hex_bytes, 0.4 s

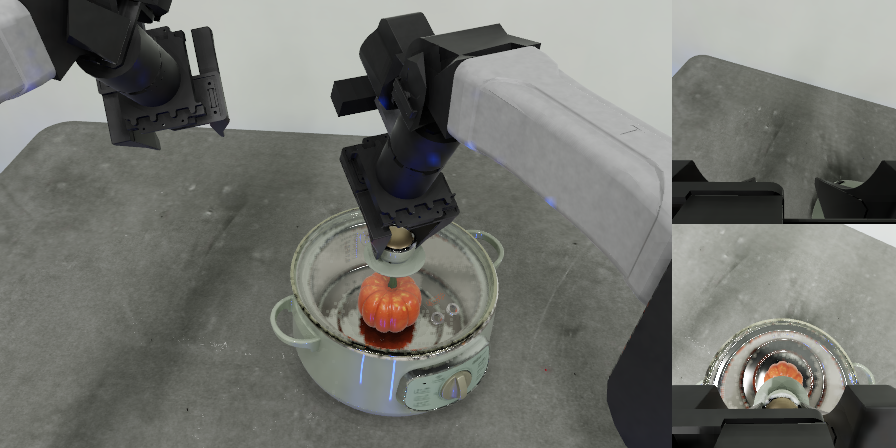R 66 420 427, -16 90 41, 93 0 36, 42. L -171 345 531, 2 67 74, 98 -16 12, 74. Camera 601, 0 67 74, 100 0 0

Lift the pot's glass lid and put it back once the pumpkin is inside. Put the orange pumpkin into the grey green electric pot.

8017F0803800800800FFF8097F97FE800800800004
